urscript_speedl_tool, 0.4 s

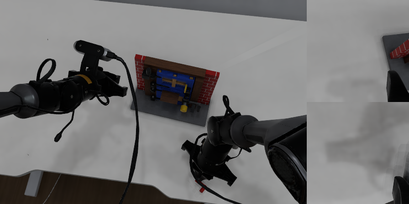R 122 849 164, -11 97 -23, 76 -6 -64, 5. L -105 736 381, 34 76 55, 91 -13 -38, 23. Camera 886, 0 92 40, 100 0 0

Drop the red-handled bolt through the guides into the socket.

speedl(in_tool([-0.060, -0.072, -0.026, 0.14, -0.62, 0.98]), a=5) # right
rq_move(255) # right
speedl(in_tool([-0.196, 0.084, -0.063, -0.69, -0.91, 0.00]), a=5) # left
rq_move(196) # left
